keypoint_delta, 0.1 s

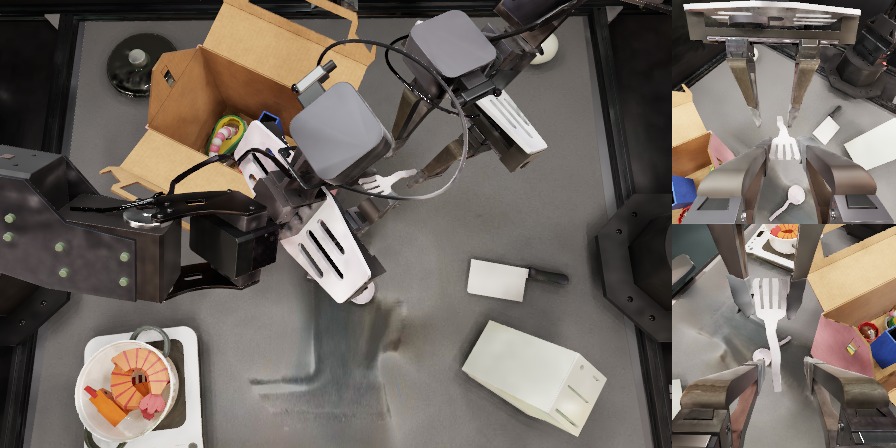R 62 447 170, -55 72 -42, -57 4 82, 30. L 31 420 138, 65 65 39, 56 -7 -82, 21. Camera 698, -1 97 24, 100 1 0

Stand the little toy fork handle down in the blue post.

R517482508514503494503502497 L498499500488502518512499483
